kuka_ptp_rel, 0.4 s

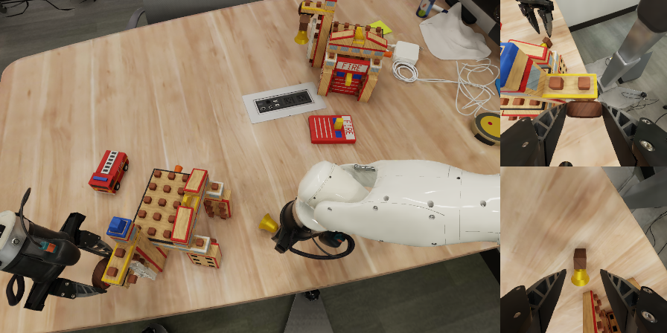R joints 12 -33 -39 -112 -78 -44 15, 388 -177 76, 19 17 -97, -65 76 0, 52. L joints -21 -27 34 -100 -37 0 -69, 349 175 178, -20 -46 -86, -91 41 -1, 51. Camera 171 -46 744, 50 -12 -86, -24 -97 0

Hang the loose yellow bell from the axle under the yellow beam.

R: PTP_REL {A1 1.04, A2 -1.62, A3 -1.98, A4 1.37, A5 0.95, A6 0.48, A7 -0.81}
R: GRIP(52.4)
L: PTP_REL {A1 -0.19, A2 -0.04, A3 0.22, A4 0.00, A5 -0.07, A6 -0.08, A7 0.05}
L: GRIP(10.6)
